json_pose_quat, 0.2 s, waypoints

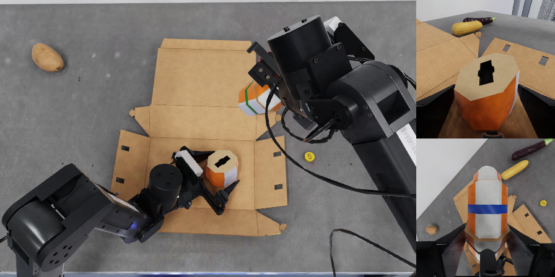R 345 -118 337, 65 10 -76, -47 -73 -50, 50. L 330 -33 28, 58 -74 -34, -79 -62 0, 87. Camera -15 -15 848, 46 2 -89, 2 -100 -1
{"right": {"position": [0.345, -0.118, 0.337], "rotation": [0.170, -0.879, 0.327, -0.304], "gripper": 0.050}, "left": {"position": [0.330, -0.033, 0.028], "rotation": [0.253, 0.736, -0.358, 0.516], "gripper": 0.087}}

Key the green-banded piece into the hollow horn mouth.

{"right": {"position": [0.345, -0.117, 0.338], "rotation": [0.170, -0.878, 0.327, -0.305], "gripper": 0.008}, "left": {"position": [0.330, -0.034, 0.026], "rotation": [0.249, 0.739, -0.356, 0.515], "gripper": 0.046}}
